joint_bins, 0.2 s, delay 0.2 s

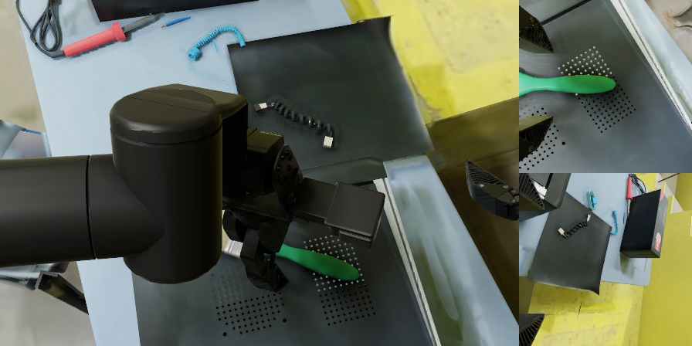R joints 25 -12 -33 -155 -3 70 43, 373 -338 251, 79 21 -58, 27 -96 1, 108. L joints -91 20 -100 -118 31 56 -51, 316 -63 196, -14 -22 -97, -83 56 -1, 75. Camera 149 16 882, 37 -9 -93, -25 -97 0

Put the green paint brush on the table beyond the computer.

128 128 128 128 128 128 128 255 128 128 127 128 127 127 128 27
